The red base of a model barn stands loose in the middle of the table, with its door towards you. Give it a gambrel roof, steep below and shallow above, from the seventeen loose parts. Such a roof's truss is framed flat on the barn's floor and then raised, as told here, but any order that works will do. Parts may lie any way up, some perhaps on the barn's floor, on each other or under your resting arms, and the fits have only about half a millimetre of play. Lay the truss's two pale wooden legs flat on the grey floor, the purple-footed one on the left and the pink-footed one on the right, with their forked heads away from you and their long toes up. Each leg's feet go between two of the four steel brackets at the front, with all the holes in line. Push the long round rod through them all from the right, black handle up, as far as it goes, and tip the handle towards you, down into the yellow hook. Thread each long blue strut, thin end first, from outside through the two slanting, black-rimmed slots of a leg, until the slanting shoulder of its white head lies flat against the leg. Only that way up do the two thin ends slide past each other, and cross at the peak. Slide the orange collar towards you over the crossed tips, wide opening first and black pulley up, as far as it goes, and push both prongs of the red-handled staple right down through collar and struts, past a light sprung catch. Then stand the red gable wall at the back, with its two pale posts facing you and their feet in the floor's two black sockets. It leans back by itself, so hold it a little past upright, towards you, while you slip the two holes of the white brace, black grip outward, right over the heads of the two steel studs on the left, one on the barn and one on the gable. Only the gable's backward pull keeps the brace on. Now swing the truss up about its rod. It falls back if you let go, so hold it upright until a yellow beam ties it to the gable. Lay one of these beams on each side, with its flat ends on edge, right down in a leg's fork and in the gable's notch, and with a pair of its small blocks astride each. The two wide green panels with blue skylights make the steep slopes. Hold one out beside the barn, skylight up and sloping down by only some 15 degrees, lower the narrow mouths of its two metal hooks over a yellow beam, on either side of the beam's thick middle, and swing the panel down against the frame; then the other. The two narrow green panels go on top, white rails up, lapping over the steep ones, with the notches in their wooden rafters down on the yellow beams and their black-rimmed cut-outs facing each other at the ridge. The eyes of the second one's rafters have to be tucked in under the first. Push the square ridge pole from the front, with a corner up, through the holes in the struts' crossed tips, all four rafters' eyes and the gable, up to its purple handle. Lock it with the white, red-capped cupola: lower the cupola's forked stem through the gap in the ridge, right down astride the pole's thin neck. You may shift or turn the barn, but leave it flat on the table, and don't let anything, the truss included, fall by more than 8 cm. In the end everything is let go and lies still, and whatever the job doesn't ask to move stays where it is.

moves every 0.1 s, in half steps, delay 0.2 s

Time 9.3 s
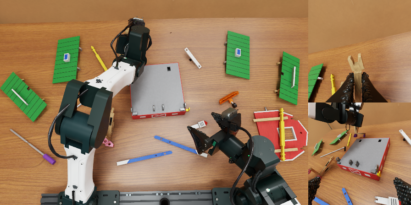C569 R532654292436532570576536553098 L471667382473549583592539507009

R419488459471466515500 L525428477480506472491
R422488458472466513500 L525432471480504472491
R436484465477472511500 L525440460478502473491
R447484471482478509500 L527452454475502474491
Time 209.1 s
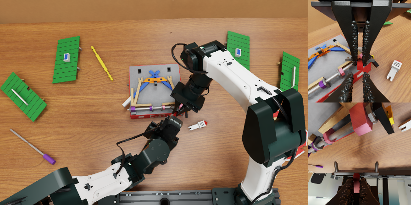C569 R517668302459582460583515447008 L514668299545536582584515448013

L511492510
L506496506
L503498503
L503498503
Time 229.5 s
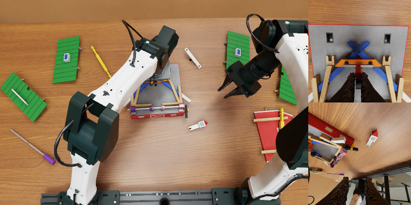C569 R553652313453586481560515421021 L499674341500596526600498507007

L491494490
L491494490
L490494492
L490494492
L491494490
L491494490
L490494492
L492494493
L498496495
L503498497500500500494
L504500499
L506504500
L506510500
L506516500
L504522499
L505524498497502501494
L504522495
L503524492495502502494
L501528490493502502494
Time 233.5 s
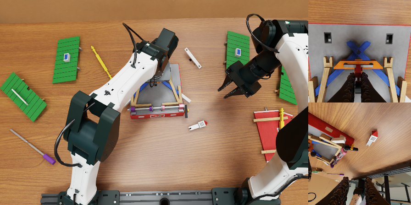C569 R553652313453586481560515421021 L499676341500596527600498507007

L505552487486502504494
L504552489488502504494
L504552489488502504494
L501542492490500503494
L495534496492500504494
L494526498495500502494
L496518499
L496510499497500501494
L497500501500498500494
L497502501
L497502501
L497502501500500500515
L497502501500500500515
L497500503500500500511
L504488518507500498500
L504486518507498498500
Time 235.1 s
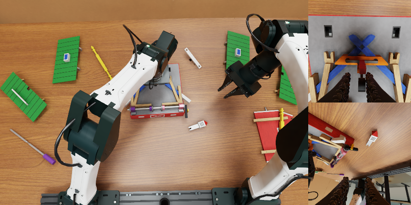C569 R553652313453586481560515421021 L498678338498597523600500507021

L504486518507498498500
R499504508505490498515 L509466512507500498500
R500510519511478498515 L510446501507502498500
R501516534520466497508 L505432493505506498500
R505520546527456495500 L501418490506510496500
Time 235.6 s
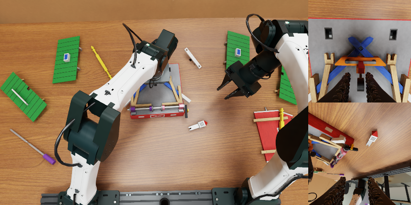C569 R553653314453586480561515422035 L498676339499597524600500507021

R503520552531452492500 L500430523519524490500
R500520553532448492500 L497444556529536483500
R496520554531446490500 L484468571534542482500
R498520554531446490500 L474498556529546489500
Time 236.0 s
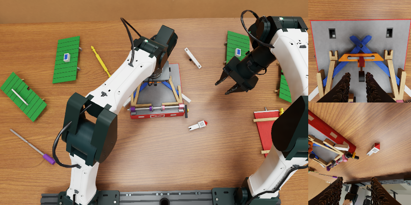C569 R554657321458589482574522436036 L499670344504595530600495500021

R496522554531446490500 L476510545530548494507
R496522554529446491500 L482508538532550494507
R496522554529446489500 L482496532534550495500
R495524556529444489500 L482488528535548496500
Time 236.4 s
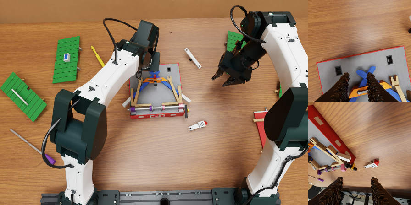C569 R554661330464592486587527458036 L493675357516588545598491481028

R494524553527444488500 L483480517538548494500
R492524554527444488500 L486476510538548494500
R492524554526444488500 L487470500538546494500
R490524554526444488500 L491464495540546495500
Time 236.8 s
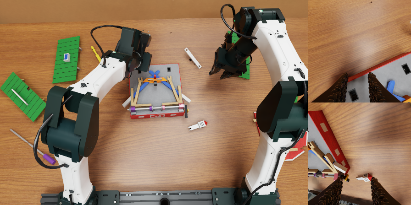C569 R554666338471595490595527484036 L487678364529577557592494462028

R490524554526444488500 L495458483541546493500
R488526551524444485500 L498454476541546493500
R488526553524444485500 L499450466541546493500
R486526552524444485500 L501446462542546494500
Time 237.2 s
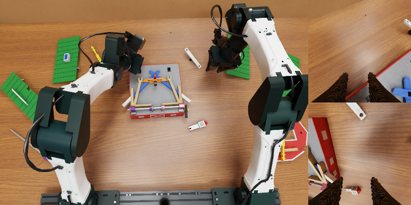C569 R553671346477597494597524510036 L483677365542563566584501445028

R486526552522444485500 L506444453542546494500
R485524550522444485500 L508442446544546494500
R485526550521446484500 L512444436544546496500
R483526549521446482500 L512444430542546496500
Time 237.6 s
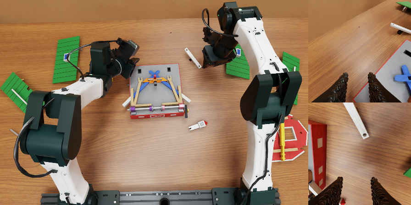C569 R552677354483598499592516535036 L480673362556546569573512433028

R481526548521448482500 L512444424542544496500
R480524544519450483500 L512444417544544496500
R480518538515460486500 L513448409544544496500
R482514532514468490500 L512452405543544498500
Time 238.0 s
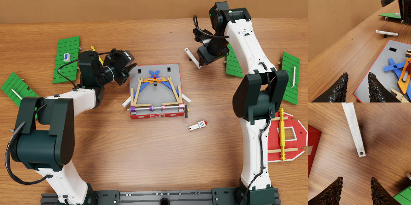C569 R550682361488599505582507556036 L479667353569530566561526425028

R486506523509478493500 L511458396542544500500
R487498512506484494500 L511460398540542501500
R489496507504490495500 L512466417532534501500
R489496502503492497500 L511470427527530501500
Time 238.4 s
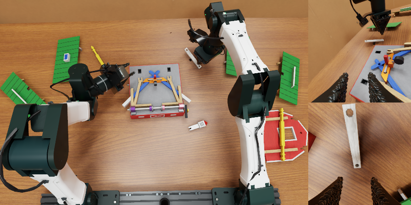C569 R549684365490599509576502565036 L478663341580516558548541423028

R489496502503492497500 L509474433525524500500
R487496500501492496500 L505476436523522502500
R489496500501494496500 L505478443518518502500
R493496502 L505478451518516502500
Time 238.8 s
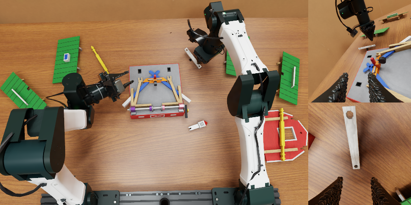C569 R548684365491599509575501566036 L479661333585510551540550423028

L507478462516512502500
R503504499 L506482466513510500500
L503482467513508500500
L499482466512508502500
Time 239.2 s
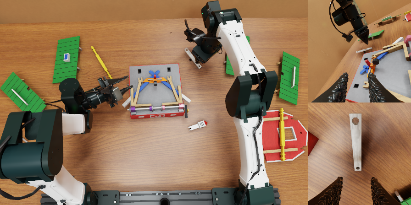C569 R547684365492599510574499568036 L479660329587507548537555425028

L499484466512508502500
L501482466512508502500
L504484472510506501500
L505484479508506501500
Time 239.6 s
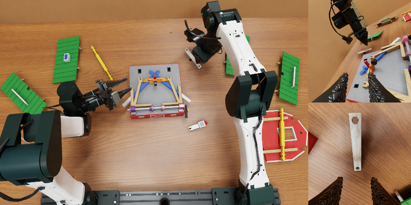C569 R547684365492599510574499568036 L478659326588506548536558427028

L504484482508506501500
L504486482506506500500
L506486483506506500500
L506488483504504499500
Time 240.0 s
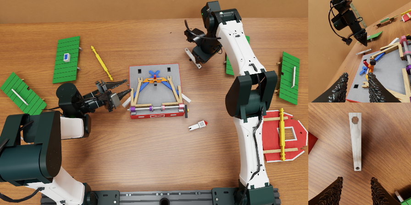C569 R547684365492599510574499568036 L477659326588505547535559428028

L505490487
L503492491
L504496495
hold
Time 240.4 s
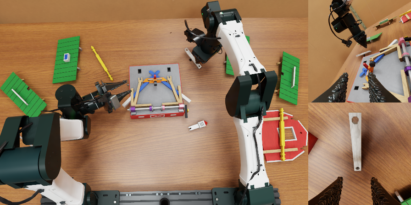C569 R547684365492599510574499568036 L478657324589504546534561428028

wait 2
R501506498
R501514496
R502524494500500500500
R501520498
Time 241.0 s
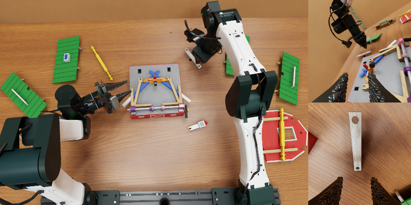C569 R547687365492599508574500568036 L478657324589504546534561429028

R499510502506500500500
R497500508508500501500
R496492505508500501500
R497478509510500501500
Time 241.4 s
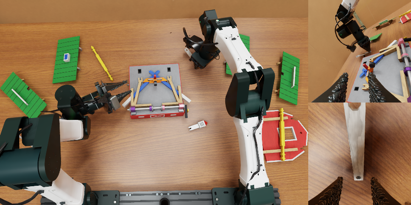C569 R548695364493600506574501568036 L478657324589504546534561429028

R495478507508500501500
R495480509508500501500
R495484509508500501500
R495490509508500501500
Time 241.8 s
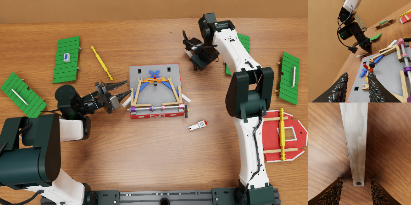C569 R547696364492599508574500568036 L478657324589504546534561428028

R495494507506500500500
R494494504
R494494504
R495494502
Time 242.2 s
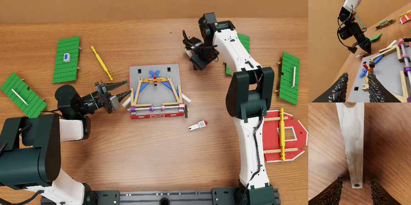C569 R547696365492599509574500568036 L478657324589504546534561428028

R495494502
R495494502
R495494502
R495494502
R495494502
R495494502504500501464
R495494502504500501464
R499494502503500499488
R500494500503500499488
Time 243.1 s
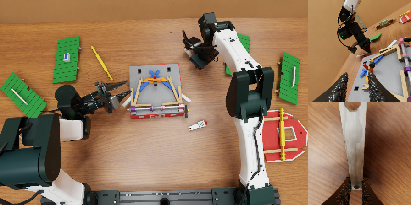C569 R547696365491599510573499568013 L478657324589504546534561428028

R500494500503500499488
R500494500
R500494500
R500494500
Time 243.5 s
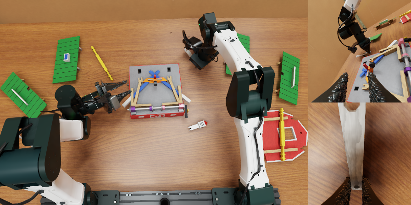C569 R547696365491599511573499568013 L478657324589504546534561428028

R500494500
R500494500
R500494500
R500494500
R500494500
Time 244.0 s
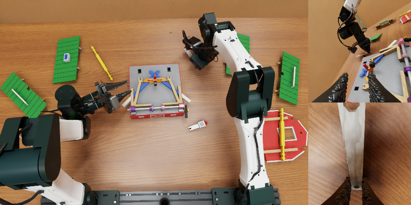C569 R547696365492599511573499568013 L478657324589504546534561428028

R500496500
R500496500
R500496500
R500496500
R500496500
R500496500
R500496500
R499496502
R497496501
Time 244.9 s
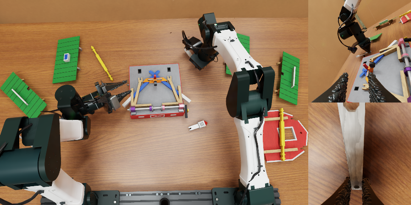C569 R547696365492599511574498568013 L478657324589504546534561428028

R499496502
R499496502
R497496501
R497496501
R499496502
R497496501
R497496501
R499496502
R497474497
R496452494501500503490
R485424488503498510490
R472402490506496519490
R441394475503492533490
R415402457499488546490
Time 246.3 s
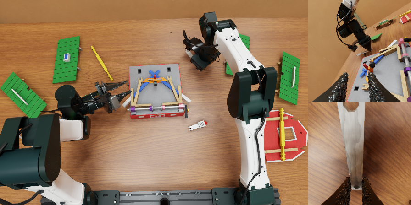C569 R547689362492599508574501568013 L478657324589504546534561428028

R403426451495486549490
R403448445492484548490
R409464445489486543490
R413466446489486543490
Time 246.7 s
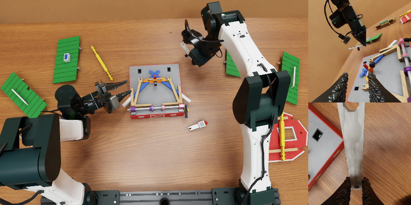C569 R536675355472596507569515571013 L478657324589504546534561428028

R412460450489486543490
R416456456492486542490
R417454454492486542490
R419456448489486543490
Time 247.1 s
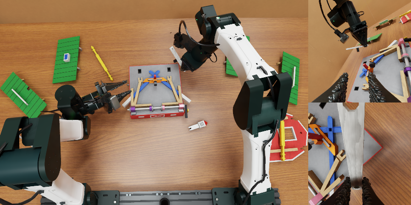C569 R524671347456590499560530574014 L478657324589504546534561428028

R426458453490488541490
R424458452489488543490
R421458447488486545490
R432464453488488540490
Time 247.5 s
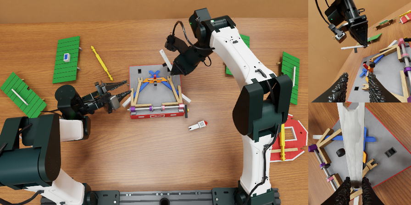C569 R514667340443582491550543575014 L478657324589504546534561428028

R431464450485488542490
R437468450485488542490
R442470454487490538490
R449474459487490536490
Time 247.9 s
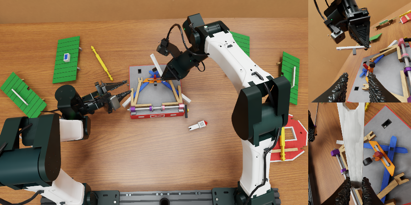C569 R504664332431570482538556574014 L478657324589504546534561428028

R456474463489492532490
R463478468488492528490
R468478472489494526490
R472480477492494523490
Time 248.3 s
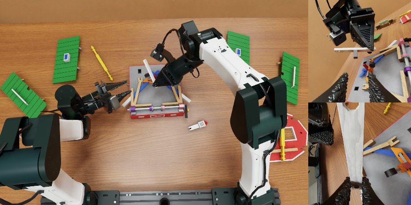C569 R498663326424561475528564572014 L478657324589504546534561428028

R480484484493496519490
R483488488497496516490
R483492488497496516490
R483494483497496516490
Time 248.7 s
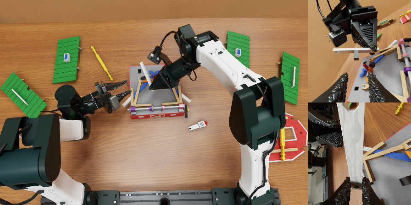C569 R496662324422556472523568570014 L478657324589504546534561428028

R481494483497496516490
R484492486495496513490
R488486492496498511490
R491486495499498510490
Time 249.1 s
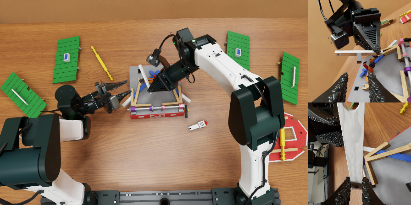C569 R494664322421553470520569569014 L478657324589504546534561428028

R492486497499498510490
R492486497499498510490
R492486497499498510490
R494488498499498508490
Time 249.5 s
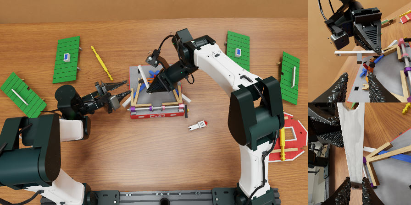C569 R494663322420552470519570569014 L478657324589504546534561428028

R496492499
R498496499
hold
hold
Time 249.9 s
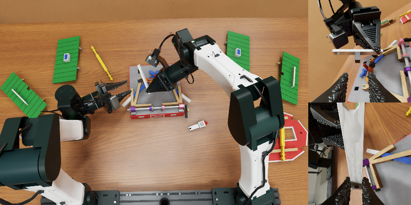C569 R493662321418549469517571568014 L478657324589504546534561428028

hold
hold
L515500512
L528498523497498501500
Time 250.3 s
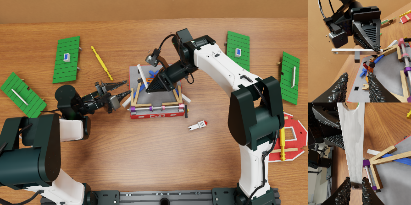C569 R493662321418549469516571569014 L478657324589504546534561428028

L531498526
L527496531
L523496531
L524500529
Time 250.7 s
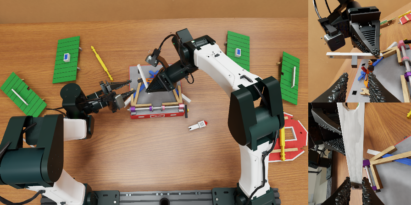C569 R493662321418549469516571569014 L482657325589505546534561428028

L517504525
L516506521494498498500
L516506521
L519506519
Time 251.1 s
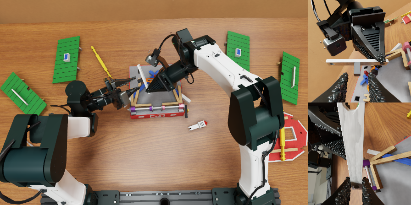C569 R493662321418549469516571569014 L485656327589505546534562429028

L519504519498500499500
L517504519
L513504517
L507504515
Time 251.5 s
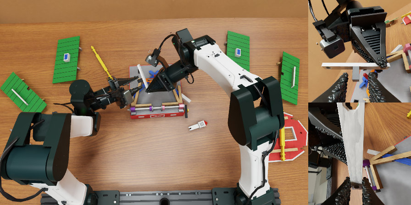C569 R493662321418549469516571569014 L488656328589505546533561428028

L504504514
L504504514
L504504514
L504504514
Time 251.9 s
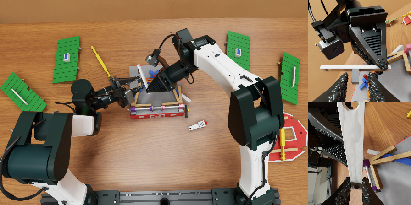C569 R493662321418549469516571569014 L488656328589505546533561428028

L503504510
L502502505
hold
hold
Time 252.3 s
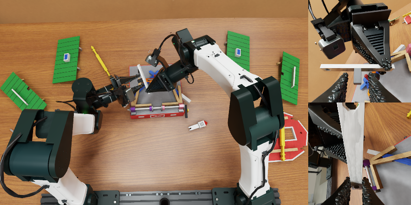C569 R493662321418549469516571569014 L489657329589505546534561428028

hold
hold
L500502500498502499472
L500502500500502500472
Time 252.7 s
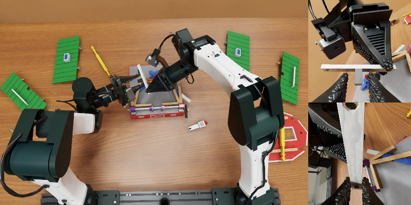C569 R493662321418549469516571569014 L489657330589505546534561428028

L500500500500502500492
L500500500500500500492
L500500500500500500492
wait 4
R501500503
R503500503
R503500503
R503502503
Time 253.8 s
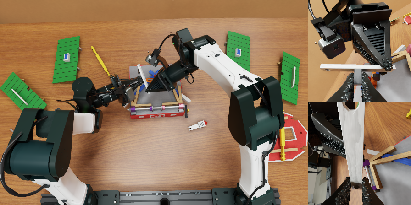C569 R493662322418549469516570569014 L489657330589505546534561428009

R504504501500500500514 L499504497
R503504503500500500510 L499504497
R502504501500500500507 L499504497
R501504503
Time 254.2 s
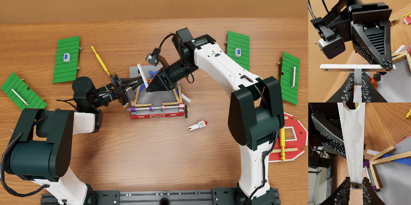C569 R493661321419549469516570569024 L489657330589505546534560428009

R502506501
R500504500
R500504500
R516496508502500501500
R533486516508498501500
R555482526507500498500
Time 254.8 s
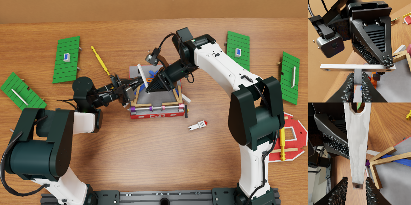C569 R493661321419549469516570569023 L489657330589505546534560428009

R570482535506504496500
R580502537506510489500 L490504509506500506492
R584526534505514480500 L480506521515500512492
R588536527500516475500 L475504529524500515492
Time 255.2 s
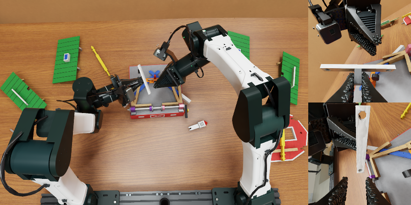C569 R503656325419551472519568570023 L489658329589506545533559427009

R566530512498512480500 L479494529525500513492
R569528507498514480500 L473500535524502515492
R576524506499516478500 L465506545525504519492
R590520508502520477500 L455508556528504523492
